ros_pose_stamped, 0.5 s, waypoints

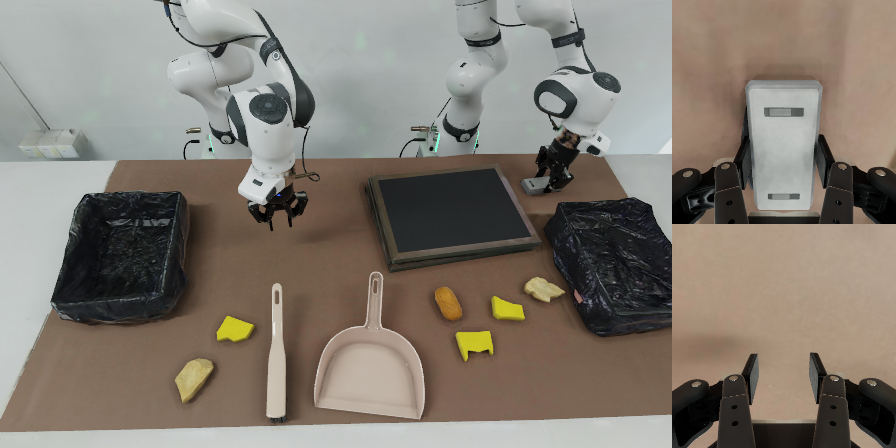R 509 -180 117, 2 -4 -100, 24 -97 5, 44. L 297 593 18, 3 -2 -100, 99 14 2, 53. Camera 1092 -55 889, -60 1 -80, 2 100 0
right_pose: {position: {x: 0.5090, y: -0.1799, z: 0.1169}, orientation: {x: 0.993, y: 0.120, z: 0.008, w: 0.022}}
right_gripper: {position: 0.0442}
left_pose: {position: {x: 0.2974, y: 0.5929, z: 0.0176}, orientation: {x: 0.657, y: 0.754, z: 0.001, w: 0.017}}
left_gripper: {position: 0.0535}

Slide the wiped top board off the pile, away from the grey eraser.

right_pose: {position: {x: 0.5007, y: -0.2131, z: 0.1367}, orientation: {x: 0.997, y: 0.058, z: 0.001, w: 0.060}}
right_gripper: {position: 0.0440}
left_pose: {position: {x: 0.2996, y: 0.5911, z: 0.0618}, orientation: {x: 0.664, y: 0.748, z: 0.002, w: -0.001}}
left_gripper: {position: 0.0799}
